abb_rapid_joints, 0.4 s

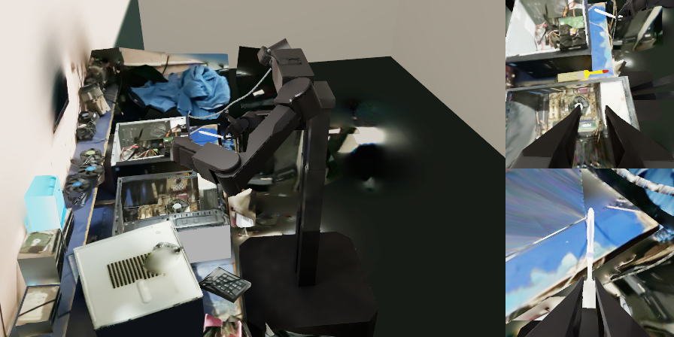R joints 28 7 -18 -108 -18 -15 38, 343 -399 85, 61 -34 -72, -50 -86 -2, 15. L joints 65 -42 -80 92 66 -43 -42, 515 84 281, -3 -63 -77, -100 5 0, 39. Torso joints 21. Base. Camera 420 1689 1324, -8 -82 -56, -100 10 0
T_ROB_R: MoveAbsJ [28.4,7.3,-18.3,-108.1,-17.9,-15.0,38.2], vmax, fine, tool0;
T_ROB_R: g_MoveTo 14.9;
T_ROB_L: MoveAbsJ [64.8,-42.3,-79.6,92.1,65.7,-43.4,-42.3], vmax, fine, tool0;
T_ROB_L: g_MoveTo 38.7;
Set_torso [20.9];
Set_base [0.0,0.0,0.0];

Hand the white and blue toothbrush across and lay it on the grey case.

T_ROB_R: MoveAbsJ [37.5,16.1,-15.4,-117.0,-22.9,-1.8,38.6], vmax, fine, tool0;
T_ROB_R: g_MoveTo 0.0;
T_ROB_L: g_MoveTo 38.5;
